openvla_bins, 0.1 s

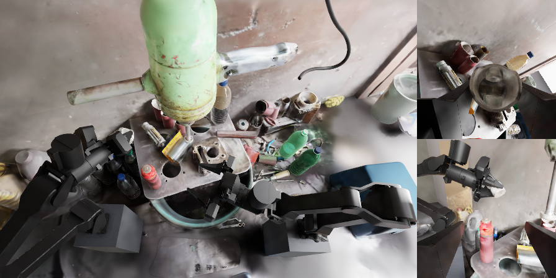R -34 110 645, -92 -37 12, 38 -80 47, 75. L -255 -8 686, 43 -52 73, 76 -23 -61, 42. Camera 835, 2 -50 -87

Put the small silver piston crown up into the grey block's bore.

131 127 127 128 127 128 222 128 128 128 128 128 128 0
